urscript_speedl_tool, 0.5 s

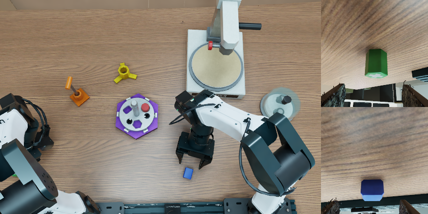R 99 864 121, -14 83 -54, 96 -1 -27, 54. L -428 843 116, -44 79 -42, 69 0 -72, 53. Camera 903, 1 94 33, 100 -1 0

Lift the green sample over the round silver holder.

speedl(in_tool([0.001, 0.005, 0.046, 0.02, -0.01, 0.03]), a=5) # right
rq_move(99) # right
speedl(in_tool([0.002, 0.008, 0.062, 0.08, 0.00, 0.12]), a=5) # left
rq_move(101) # left
